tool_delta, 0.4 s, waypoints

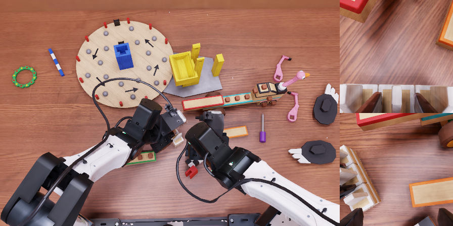R 99 807 202, -16 84 53, 99 17 3, 61. L 13 849 238, 54 78 32, 52 -1 -85, 27. Camera 895, 1 95 33, 100 -1 0

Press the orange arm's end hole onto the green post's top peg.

R507504503497491519495 L516499454505502500501
